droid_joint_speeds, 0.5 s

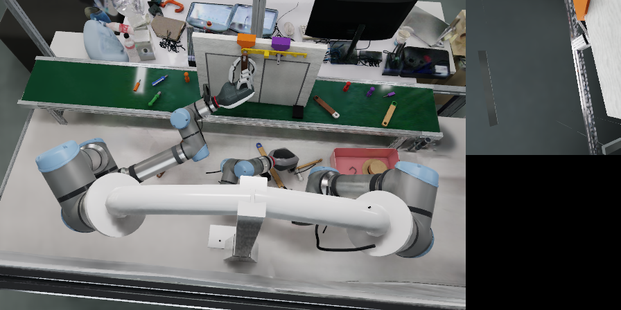R joints 18 -19 47 63 -60 -2, 445 -184 39, 22 13 -97, 49 -87 0, 37, tips -35 103 202, -33 156 203, -24 122 123, -46 121 109, -64 115 91. L joints -44 -128 -103 -8 90 257, 672 38 565, 81 -4 59, -3 -100 -2, 25, tips 40 109 195, 37 149 196, 26 121 119, 47 120 105, 66 113 87. Camera -203 24 1623, 40 3 -92, 8 -100 0

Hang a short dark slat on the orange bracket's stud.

[0.00, 0.00, 0.00, 0.00, 0.00, 0.00, 0.54, 0.000, 0.000, 0.000, 0.000, 0.000, 0.000, 0.000, 0.000, 0.000, 0.000, 0.000, 0.000, 0.000, 0.000, 0.000, -0.01, -0.02, 0.02, 0.03, 0.00, 0.00, 1.00, 0.000, 0.000, 0.000, 0.000, 0.000, 0.000, 0.000, 0.000, 0.000, 0.000, 0.000, 0.000, 0.000, 0.000, 0.000]
